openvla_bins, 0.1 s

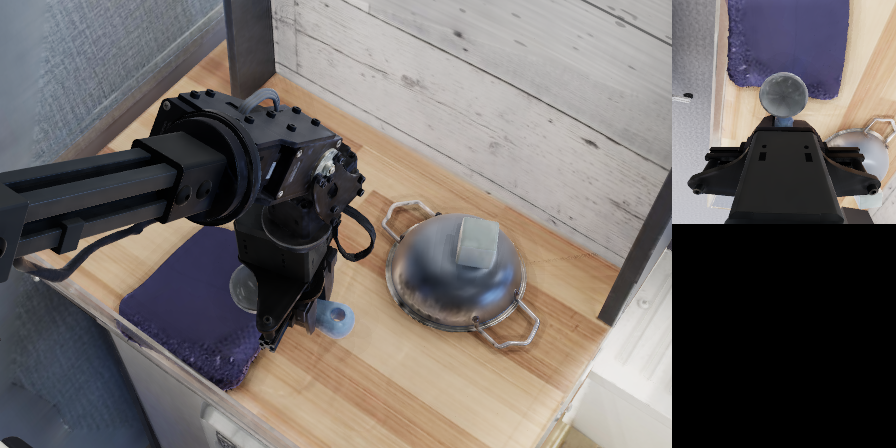R -20 51 592, 0 55 83, 39 -77 51, 18. Camera 576, 0 -55 -83

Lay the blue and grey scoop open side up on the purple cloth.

116 124 133 128 116 107 18
